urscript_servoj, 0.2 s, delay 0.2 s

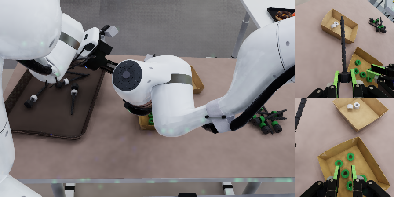R joints 75 23 -14 -105 -42 123 112, 424 86 61, 56 -26 -79, -42 -91 1, 28. L joints -33 4 25 -132 -72 124 92, 516 168 97, 7 -80 -60, -78 -42 47, 26. Camera -256 197 709, 73 -10 -67, -7 -99 8
servoj([1.3129, 0.4018, -0.2496, -1.8375, -0.7306, 2.1470, 1.9602]) # right
rq_move(173) # right
servoj([-0.5805, 0.0706, 0.4279, -2.3069, -1.2509, 2.1609, 1.6134]) # left
rq_move(181) # left

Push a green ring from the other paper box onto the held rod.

servoj([1.3060, 0.4641, -0.2496, -1.8450, -0.7487, 2.2070, 2.0087]) # right
rq_move(174) # right
rq_move(255) # left
